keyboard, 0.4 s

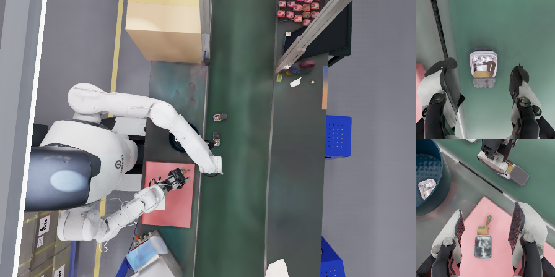R -124 1153 -128, 67 59 45, 56 0 -83, 55. L 12 1239 -73, 1 100 0, 100 -1 2, 57. Camera 1281, 0 100 5, 100 0 0

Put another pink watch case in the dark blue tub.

L> f6 x8
